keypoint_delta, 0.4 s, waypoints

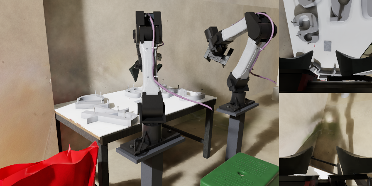R 458 214 1479, 44 43 79, 77 27 -58, 87. L 19 276 1244, 15 91 39, 80 12 -59, 86. Camera 378, 0 26 96, 100 0 0

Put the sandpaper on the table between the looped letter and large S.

R500499500495501501503503497 L500475494502499511495488514
